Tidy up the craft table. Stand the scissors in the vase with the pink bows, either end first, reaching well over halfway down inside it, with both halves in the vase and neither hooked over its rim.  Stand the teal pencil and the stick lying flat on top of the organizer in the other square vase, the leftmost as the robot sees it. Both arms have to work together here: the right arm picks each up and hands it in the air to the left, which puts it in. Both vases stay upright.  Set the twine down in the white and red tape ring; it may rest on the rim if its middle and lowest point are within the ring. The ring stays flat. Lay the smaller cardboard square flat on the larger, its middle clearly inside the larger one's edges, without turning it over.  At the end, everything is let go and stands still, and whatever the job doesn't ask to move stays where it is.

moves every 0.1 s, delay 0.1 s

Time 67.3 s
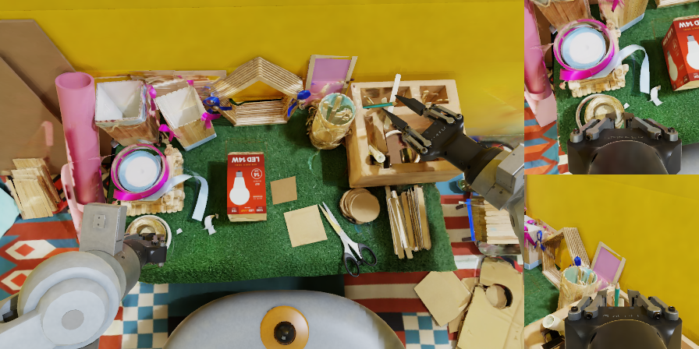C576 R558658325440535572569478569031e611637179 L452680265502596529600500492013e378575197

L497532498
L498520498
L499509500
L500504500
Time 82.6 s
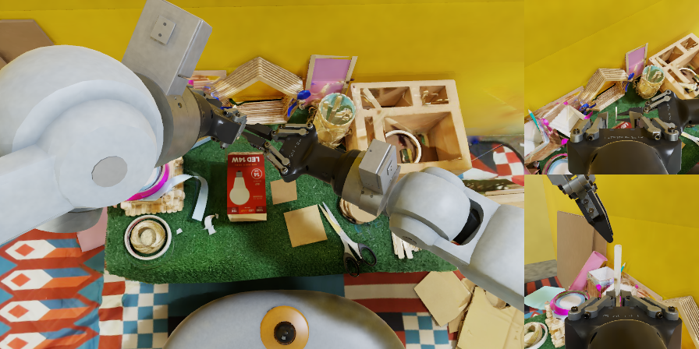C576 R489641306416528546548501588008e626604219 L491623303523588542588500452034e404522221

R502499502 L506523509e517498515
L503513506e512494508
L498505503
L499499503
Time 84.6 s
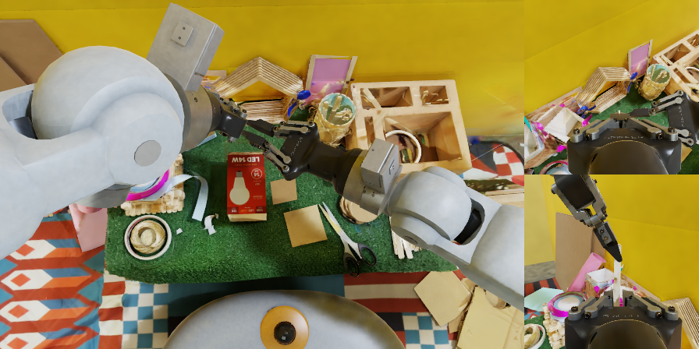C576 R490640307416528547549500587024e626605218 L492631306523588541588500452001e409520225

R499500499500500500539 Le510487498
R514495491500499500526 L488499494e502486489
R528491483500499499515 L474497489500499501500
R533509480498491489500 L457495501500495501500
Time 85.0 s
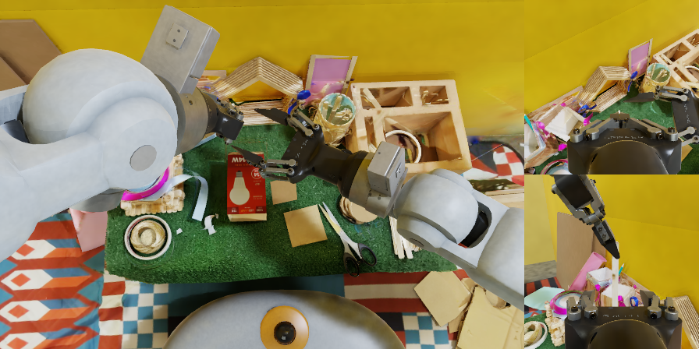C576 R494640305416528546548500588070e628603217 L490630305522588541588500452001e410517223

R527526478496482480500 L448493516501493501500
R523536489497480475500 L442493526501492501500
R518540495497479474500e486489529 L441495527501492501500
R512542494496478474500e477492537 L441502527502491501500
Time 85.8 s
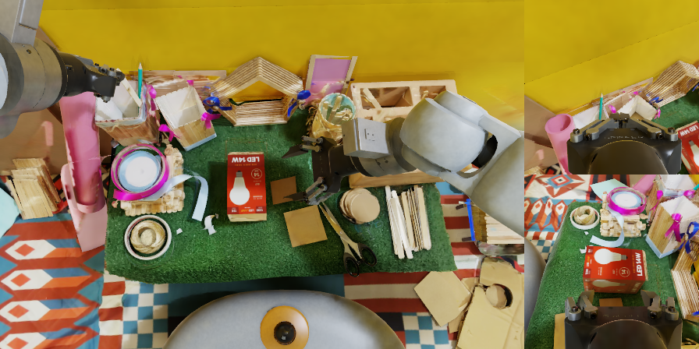C576 R509672291443582496490498599072e621591233 L447631321511588546595504469001e399521214

R505542501499492490500 L459516516500494501500
R504526499499497495500 L478508509500496500500e503500504
R501510498 L491503504e504497502
hold
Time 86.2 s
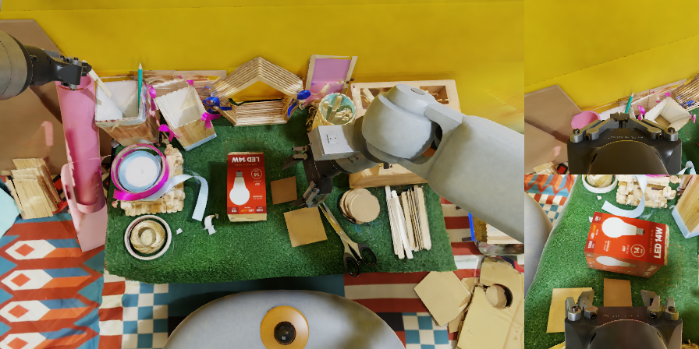C576 R511685290455589489479502598072e612590241 L434636326508588547597505476001e398524216

hold
hold
R499505500 L500516501
R499511501 L500532501
R500515501 L500549497
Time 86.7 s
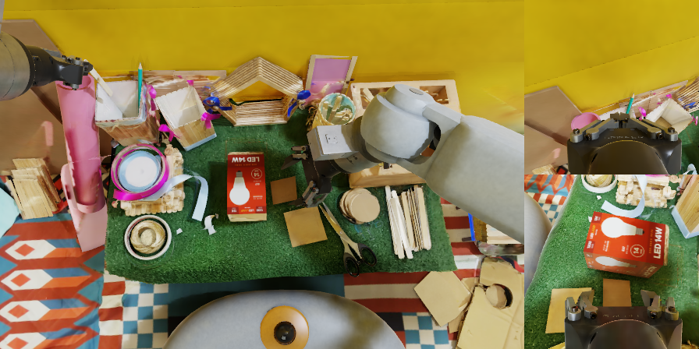C576 R511686291455589489479501598072e611591241 L434639328508587548597505476001e399525217

R501516500 L499555498
R501512499 L498555497
R500509499 L499552497
R500507499 L499538498
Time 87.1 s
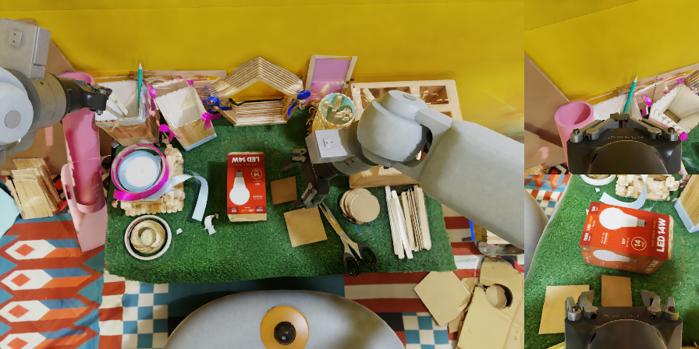C576 R511691291455589489479502598072e610593242 L434662327508587548597505476001e400534225

R500508499 L500527499e498520507
R500505499 L500513501e496513502
R500503499 L500505500
hold
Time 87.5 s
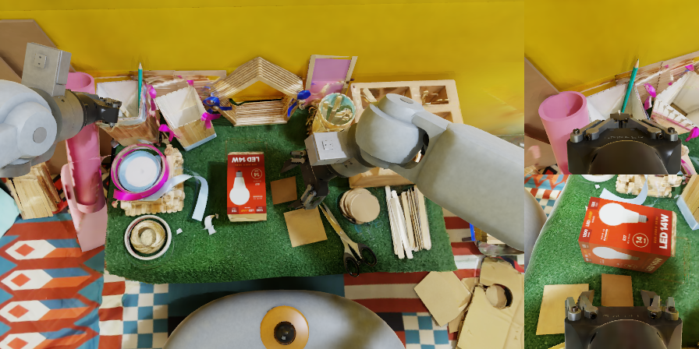C576 R511693291455589489479502598072e609594242 L434669327508588547597505476001e400539228

hold
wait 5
R500500500500499500460 L500501500500500500516
R500500500500499500460 L500501500500500500516
R500500500500500500460 L500500500500500500513
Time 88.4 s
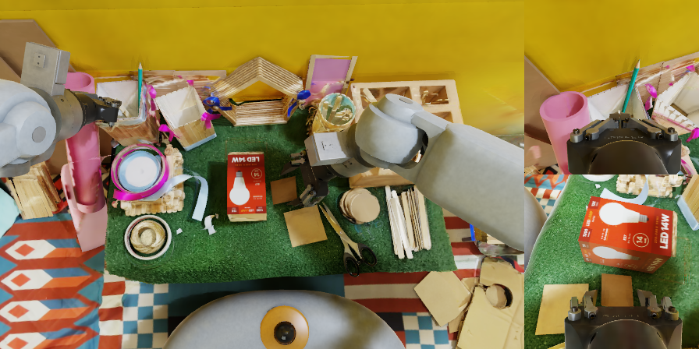C576 R511693291455589489478502598054e609594242 L434669327508588547597505476007e400539228

R500500500500500500460
R501500499499500500467 L499488493
R501500499499500500481 L498477487
L497463479
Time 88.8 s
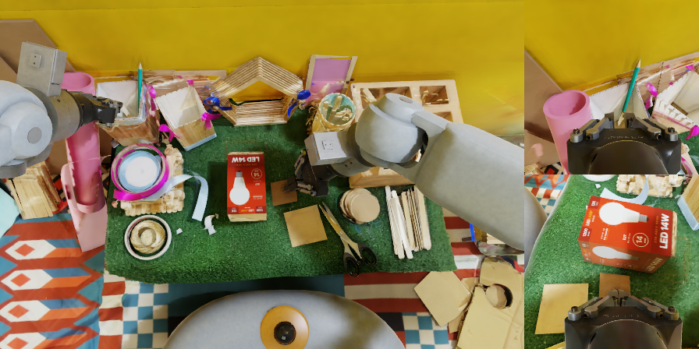C576 R511693291455589488478502598001e609594242 L433666325507588548597505476016e398538225

L497456472
L493455468e474485451
L490458465e474490447
L491467469
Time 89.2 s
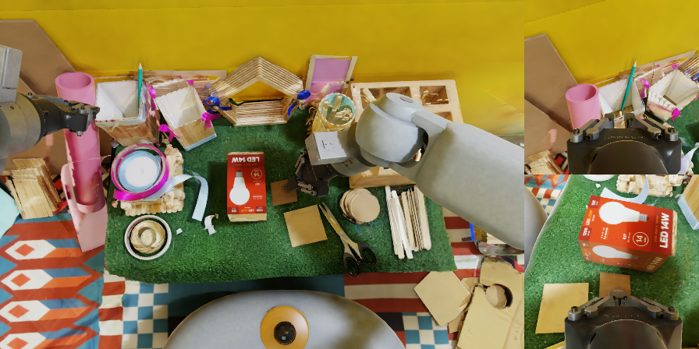C576 R511693291455589488478502598000e609594242 L429650315507588547597505476016e391531210

L493473475
L497486486
L501496495e502493495
L502500498e504492502
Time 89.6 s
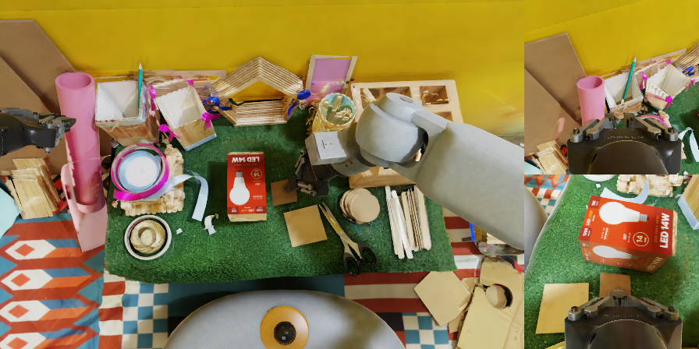C576 R511693291455589488478502598000e609594242 L426641307507587548597505476016e385530197

L502500498
L502500499
L502501499
L502501499
L502501499
L502500499
L502500499
L502501499
L502501499
L502500499
R500497500500500500540 L502501499
R500495500500500500540 L501501499
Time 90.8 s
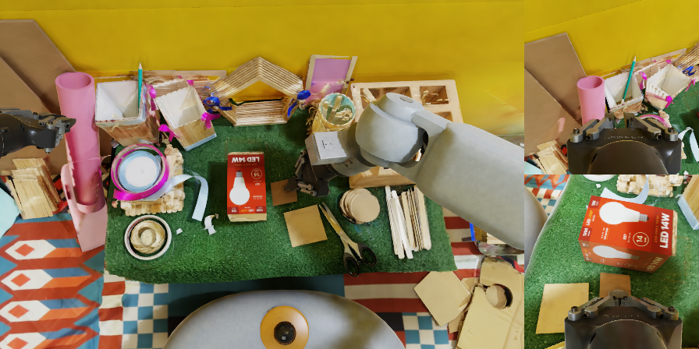C576 R511693291455589488478502598003e609594242 L426641307507587548597505476016e386528197

R500496500501501500540 L501500499
R500497499502502501540 L501500498
R500499498501501501530 L501501499
R500501497500500500517 L502501499
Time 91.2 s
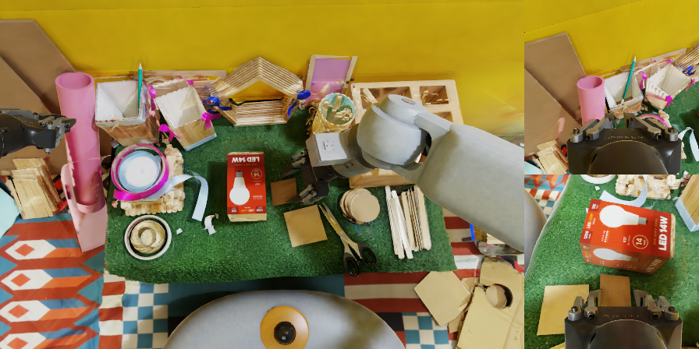C576 R511692290455589490480501598063e610593241 L426641307507588548597505476016e386528197

R500502499500500500505
R501504499
R501506500
R501506500
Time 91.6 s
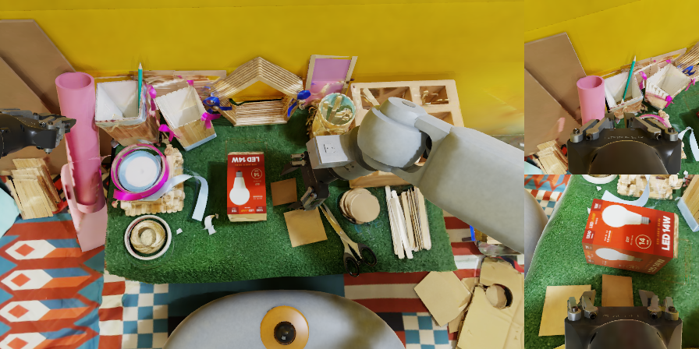C576 R511693290454588489479501598067e610594241 L426641307507588548597505476016e386528197

R500504500
R500502500
hold
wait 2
R501501500500500500460
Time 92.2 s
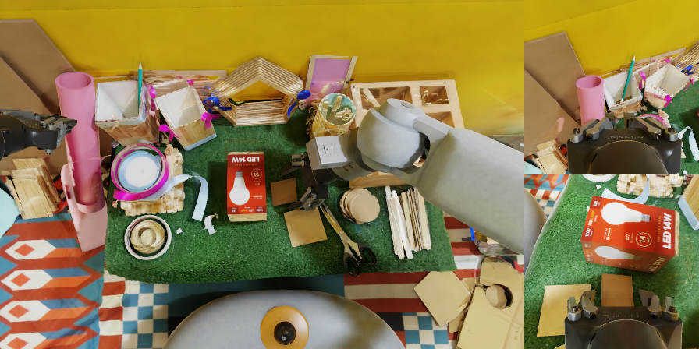C576 R511694290454588490480501598067e610594241 L426641306507588548597505476016e386528197

R501502500500500500460
R500501500500500500460
R500501500500500500460
R500501500500500499460
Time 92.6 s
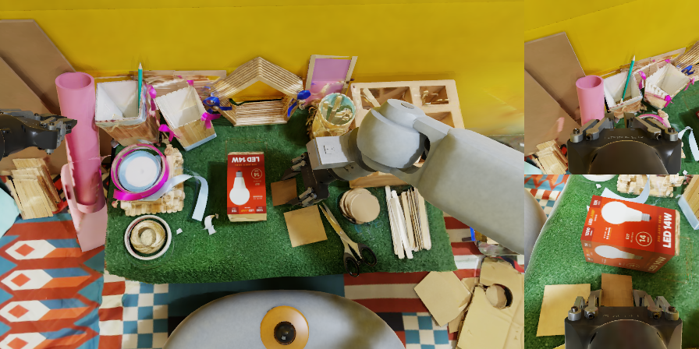C576 R511694290454588490479501598048e610594241 L426641306507588548597505476016e386528197

R500501500500500499460
hold
hold
hold
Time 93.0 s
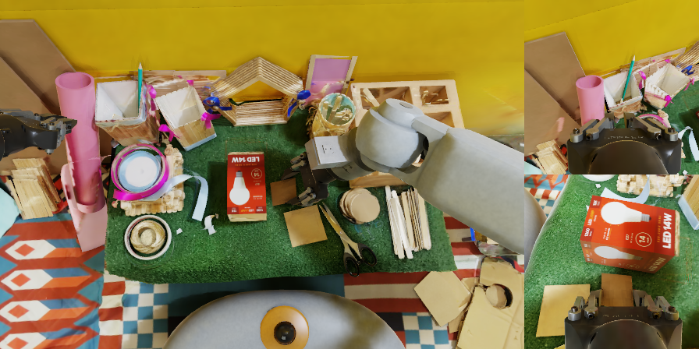C576 R511694290455589490479501598048e610594241 L426641306507588548597505476016e386528197

R501483500
R501465500
R499446501
R498438502
R508466484501489502490
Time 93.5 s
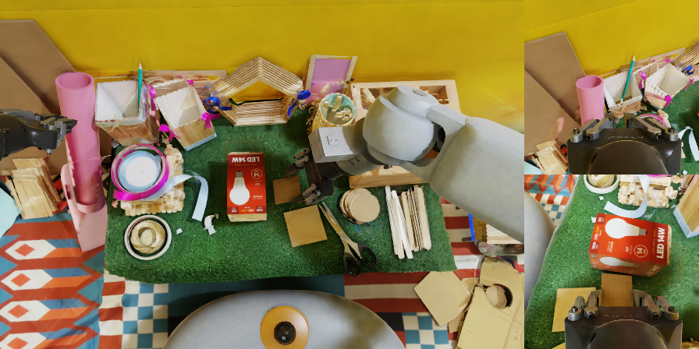C576 R512681289456589489480502598048e614589240 L426641306507588548597505476016e386528197

R519497466501478502490
R526521460500505499490e532513467
R522525464499534499490e544527446
R512528465498532502490
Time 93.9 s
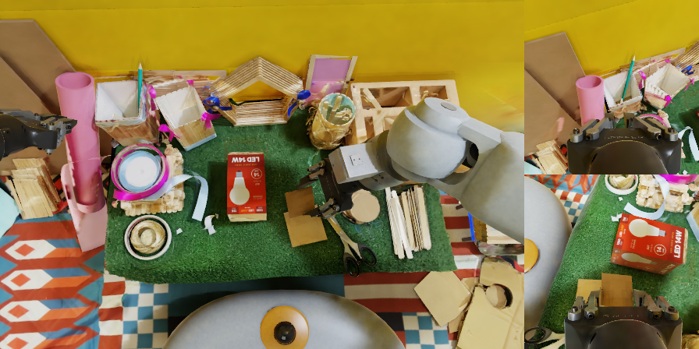C576 R521682279456589495489500599048e623589232 L426641306507588548597505476016e386528197

R505531473499521502490
R501523487499510501490
R500516492499503501490
R498506501
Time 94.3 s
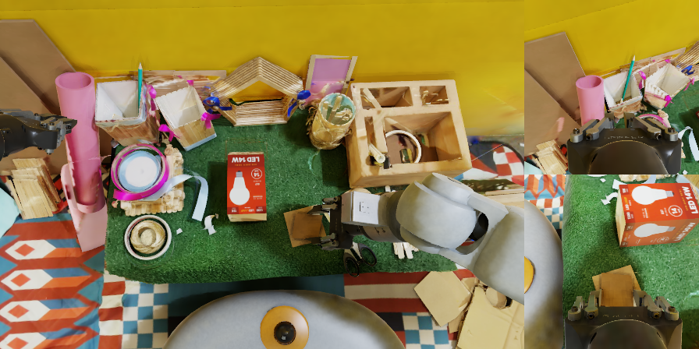C576 R522691272454589503507501600048e629596221 L426641306507588548597505476016e386528197

Re499495504
R499498501e500494505
R501498502
R500498502
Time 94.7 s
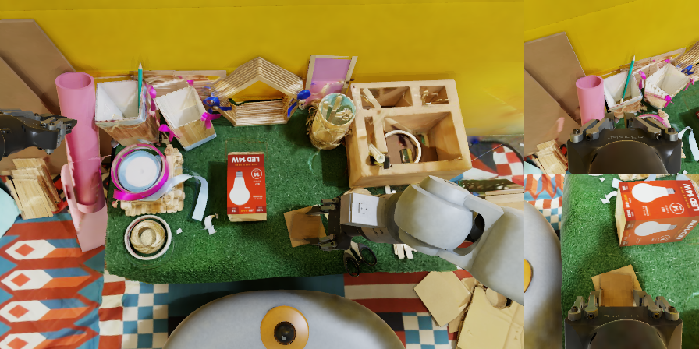C576 R522692272454589503508501600048e629596221 L426641306507588548597505476016e386528197

hold
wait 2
R500499500500500500535
R500500500500500500535
R500500500500500500530
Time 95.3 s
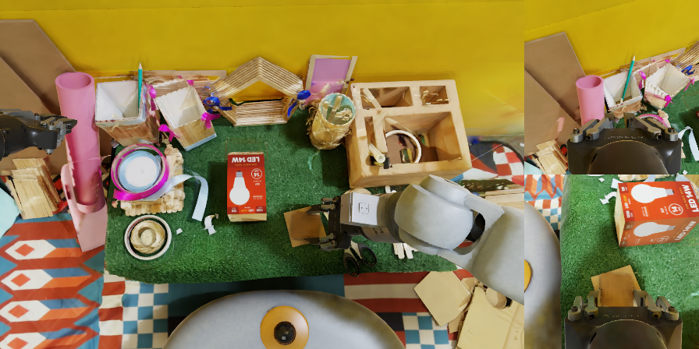C576 R522692272454589503508501600061e629595222 L426641306507588548597505476016e386528197

R500499500500500500512e500492506
Re499490507
hold
R507487499500501500500
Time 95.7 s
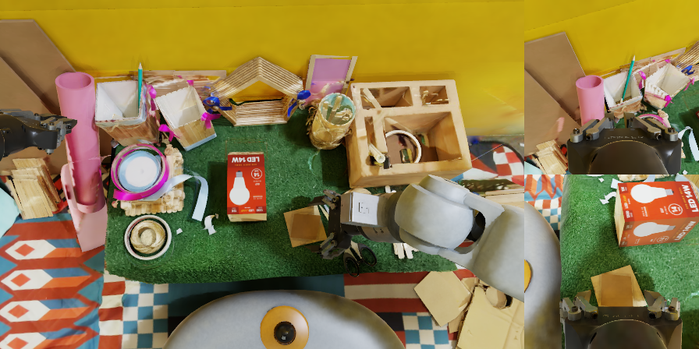C576 R522692272454589503508501600081e630593222 L426641306507588548597505476016e386528197

R514474497500503500500
R523463491502517502500
R527459484503530505500
R531469471502535506500
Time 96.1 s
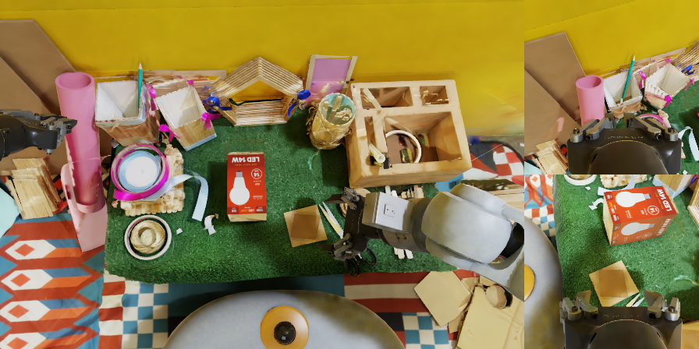C576 R529681271453587513526500596081e636588214 L426641306507588548597505476016e386528197

R531478468503536505500
R532495463502538505500
R532508460502537505500
R522524467499524504500
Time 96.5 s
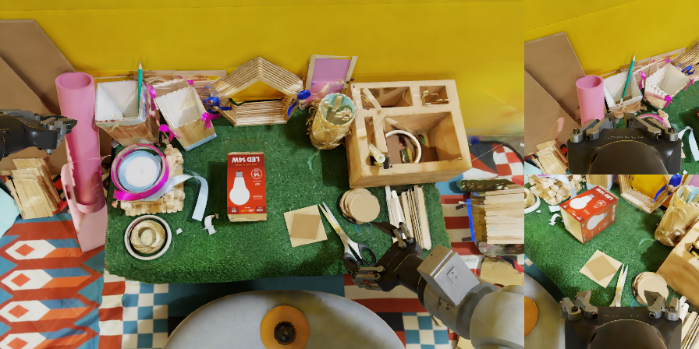C576 R544674263462582544574498568081e647581194 L426641306507588548597505476016e386528197

R510535474497512502500
R506524490499505500500
R501511493
hold
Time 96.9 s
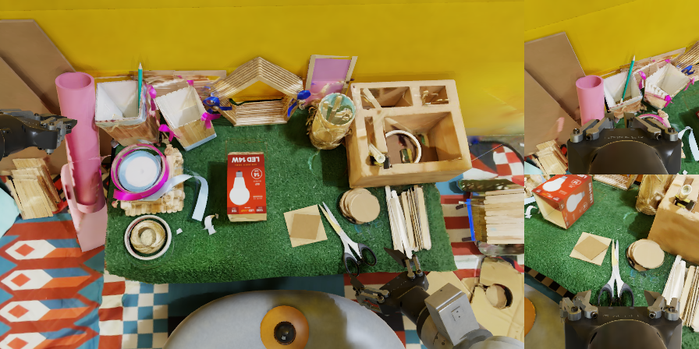C576 R549683255468581549584501554081e647582189 L426641306507588548597505476016e386528197

hold
hold
R500510500
R500519501
R500523499
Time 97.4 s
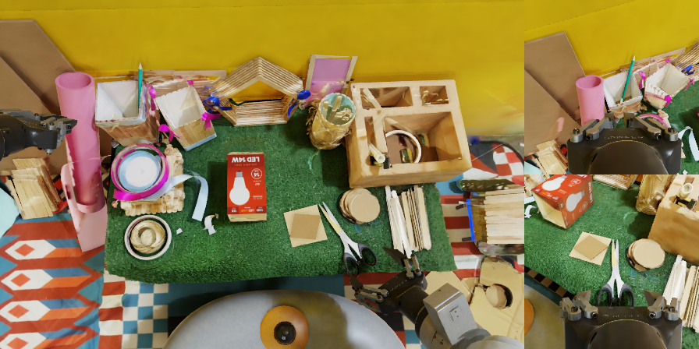C576 R549685255468581549584501554081e647583190 L426641306507588548597505476016e386528197

R500522499
R500517498
R500513498
R500506499
